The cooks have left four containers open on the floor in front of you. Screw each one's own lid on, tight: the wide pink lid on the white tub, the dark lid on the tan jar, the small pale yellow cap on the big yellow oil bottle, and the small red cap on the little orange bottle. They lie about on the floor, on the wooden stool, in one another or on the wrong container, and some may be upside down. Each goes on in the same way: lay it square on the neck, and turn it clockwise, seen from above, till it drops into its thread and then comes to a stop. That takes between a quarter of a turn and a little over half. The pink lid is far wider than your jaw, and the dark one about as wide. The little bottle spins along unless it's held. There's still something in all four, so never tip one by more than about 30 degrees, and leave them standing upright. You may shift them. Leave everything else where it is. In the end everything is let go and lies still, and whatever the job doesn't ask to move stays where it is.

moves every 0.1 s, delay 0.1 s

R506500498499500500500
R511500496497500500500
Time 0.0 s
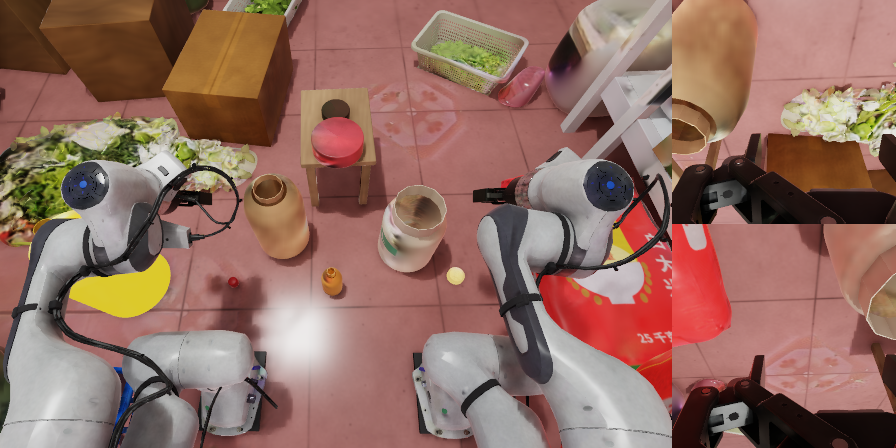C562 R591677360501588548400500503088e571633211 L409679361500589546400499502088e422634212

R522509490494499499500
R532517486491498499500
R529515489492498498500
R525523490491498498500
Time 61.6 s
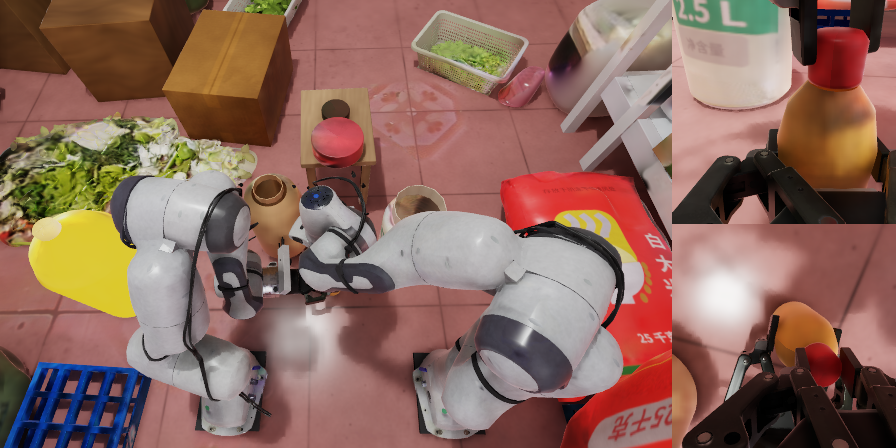C562 R494740337506599491534489407029e564608280 L498758338597521512512500401064e436624321

R501498499
hold
hold
hold
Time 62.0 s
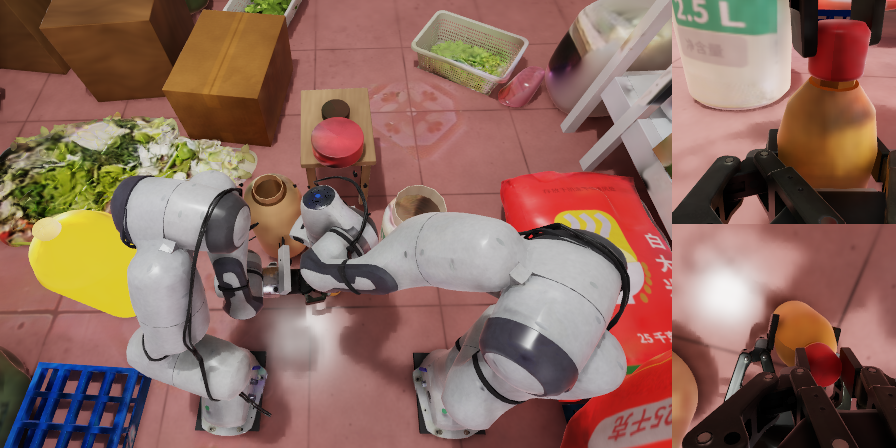C562 R494739337506599491534490407029e565607279 L498758338597521512512500401064e436624321

hold
R499501500500500500514
R499501500500500500513
R499501500500500500513
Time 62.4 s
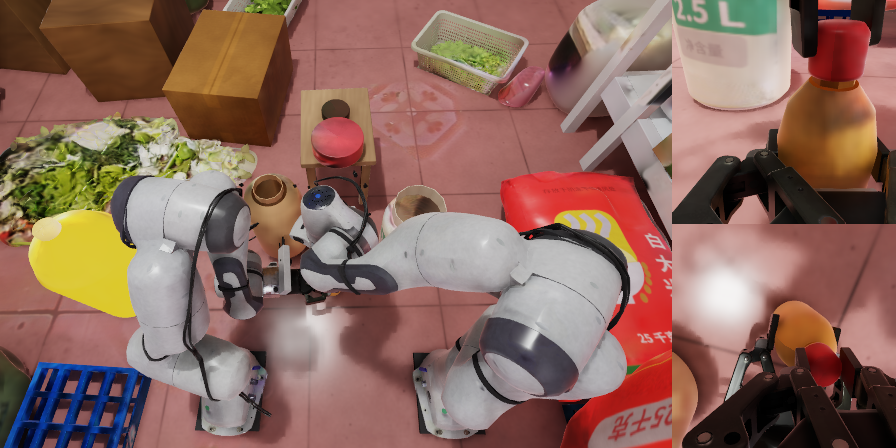C562 R494739337506599491534490407033e565607279 L498758338597521512512500401064e436624321

R499501499500499500508
hold
L500500502
L500500502
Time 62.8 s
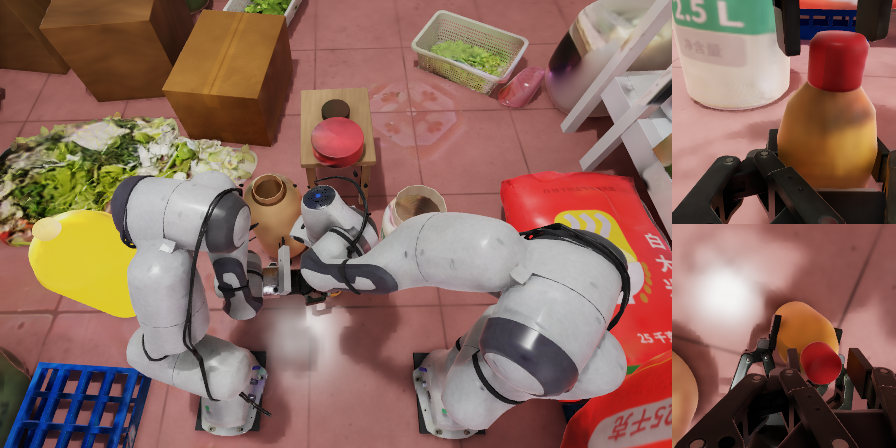C562 R494739337506599491535490407041e565607279 L498758337597521512512500401064e436624321

L500500502
L500500502
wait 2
R498502499502500501500
R497504499505500503500
R496506498507500504500
R497507496508501505500
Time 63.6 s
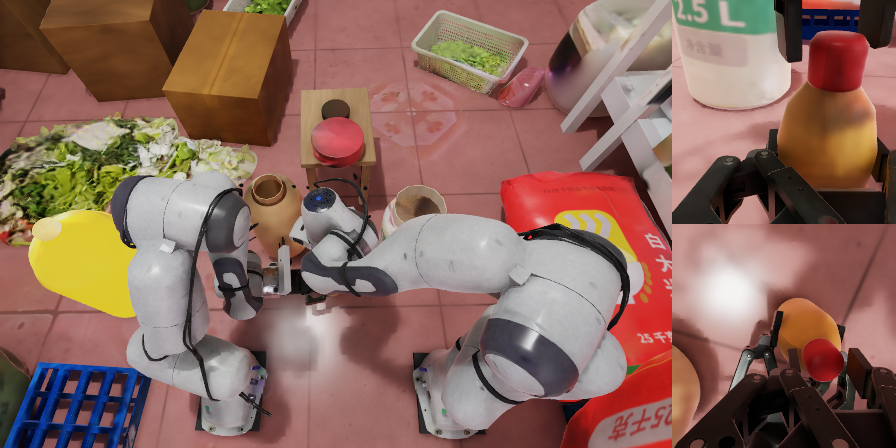C562 R493741337503600494536494407041e565607279 L498758338597521512513500401064e436624321

R500503496507501503500
R502499497505501501500
R503495498503501500500
R503494500
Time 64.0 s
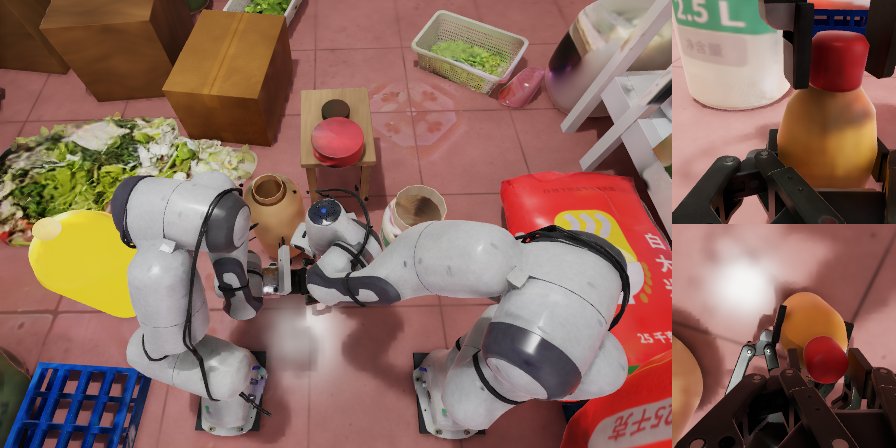C562 R492743336500600498536498407041e565607278 L498758338597521512513500401064e436624321

R503494500
R503495500
R503496500502502499460
R502497499501501500460
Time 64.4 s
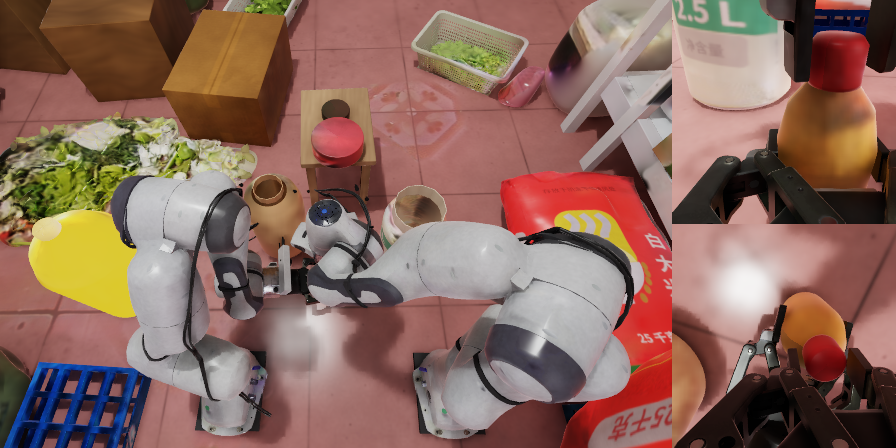C562 R492742337500600500535500406041e566607277 L498758338597521512513500401064e436624321

R501498499500501500460
R501500499500500500470
R501500499500500500470
R501500499500500500470
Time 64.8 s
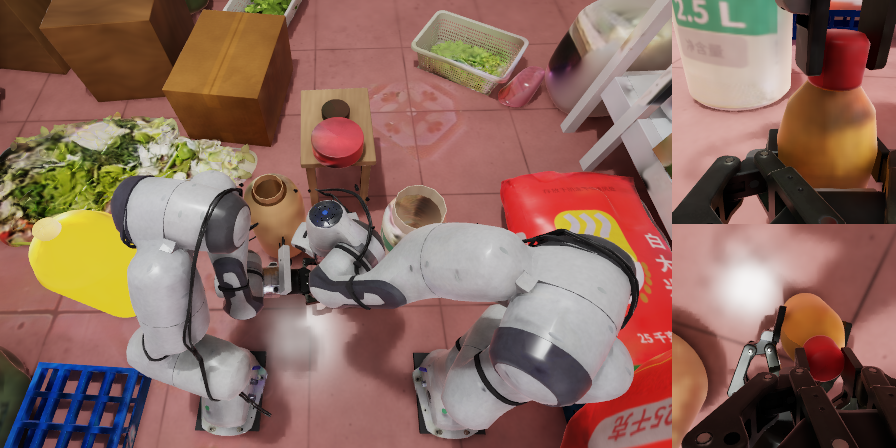C562 R492741337500600500535500406030e567607277 L498758338597521512512500401064e436624321

hold
hold
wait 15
R500501500500514499490
R500501500500528500490
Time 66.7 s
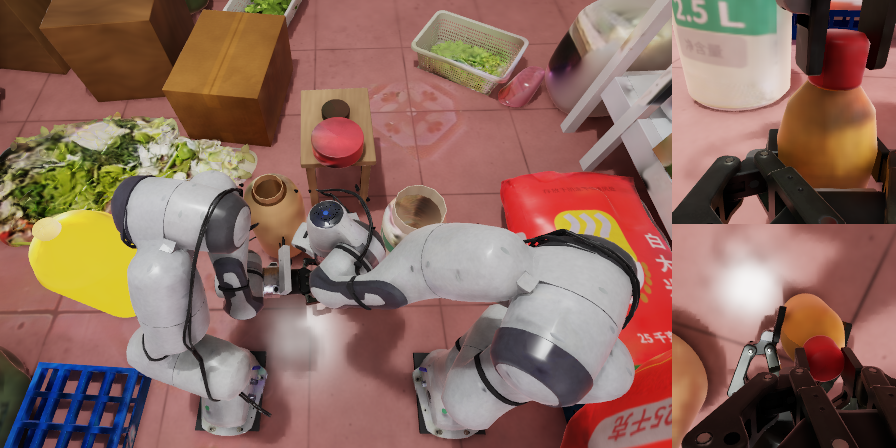C562 R493741336500600500532500405030e567607277 L498758338597521512512500401064e436624321

R500501501500539500490
R500502501500544500490
R500502501499546500490
R500502501499546500490
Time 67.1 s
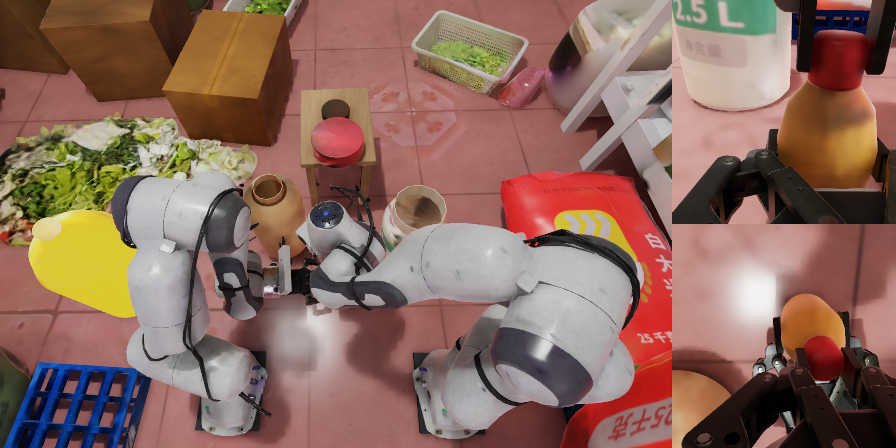C562 R493742337500600501489501401030e567607276 L498758338597521512512500401064e436624321

R500502501499546500490
R500502501499547500490
R500502501499540500490
R500502501499532500490 L498500501
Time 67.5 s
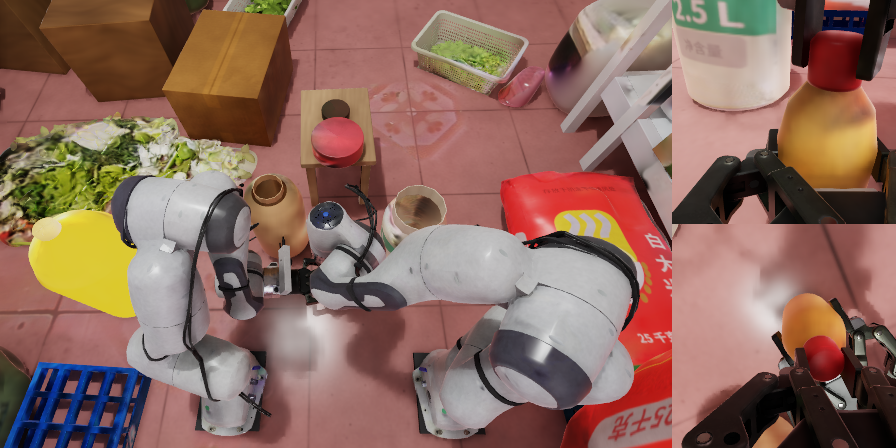C562 R493742337500600501446501416030e567607276 L498758337597521512512500401064e436624321

R500502501499527501490 L498500501
R500502501498525501490 L498500501
R500502500498525501490 L498500501
R500502500498524501490 L498500501
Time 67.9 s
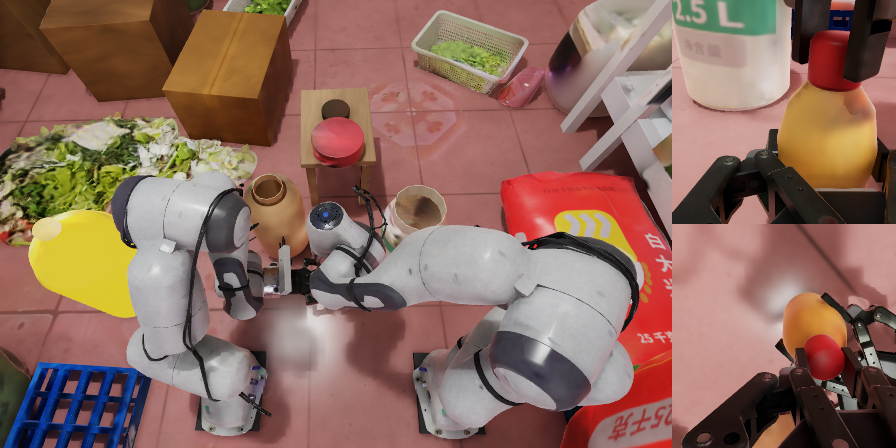C562 R493742337501600502428501430030e567607276 L498758337597521512512500401064e436624321

R500502500498524501490 L498500501
R500502499498525501490 L498500501
R500502499498525501490
R500502499498524501490
